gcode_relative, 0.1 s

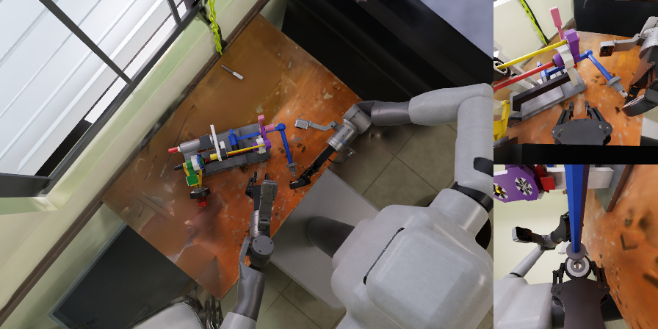R 250 -56 62, 7 100 -6, -1 -6 -100, 66. L 353 7 51, 48 -66 -58, -84 -53 -10, 28. Camera 368 78 1330, 3 -6 -100, -78 -62 1

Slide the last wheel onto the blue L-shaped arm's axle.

T1 G91 G1 X2.8 Y0.2 Z-0.4 A0.1 B0.0 C-0.5 S24.6
T2 G91 G1 X0.0 Y0.0 Z0.0 A0.0 B0.0 C0.0 S28.6
